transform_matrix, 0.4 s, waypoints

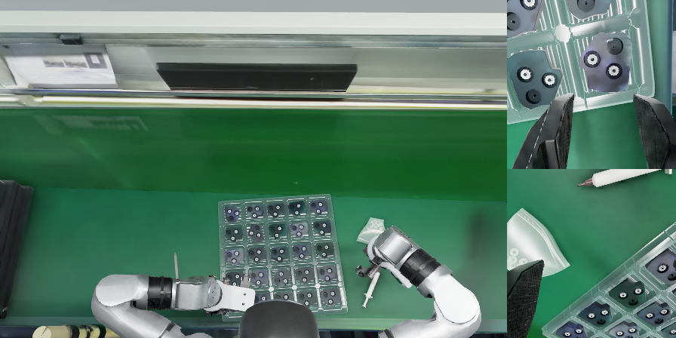R 225 -230 86, -1 0 -100, -75 66 0, 82. L 125 106 45, -3 -24 -97, -99 12 0, 38. Camera 56 31 1057, 37 2 -93, 2 -100 -1
right matrix: -0.661 -0.750 -0.006 0.225 -0.750 0.661 -0.002 -0.230 0.005 0.003 -1.000 0.086; gripper: 0.082
left matrix: -0.111 -0.993 -0.031 0.125 -0.964 0.115 -0.241 0.106 0.243 0.003 -0.970 0.045; gripper: 0.038

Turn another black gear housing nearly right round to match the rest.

right matrix: -0.668 -0.745 0.001 0.227 -0.745 0.668 -0.001 -0.231 0.000 -0.001 -1.000 0.088
left matrix: -0.120 -0.992 -0.031 0.122 -0.964 0.124 -0.235 0.106 0.237 0.002 -0.971 0.032; gripper: 0.039
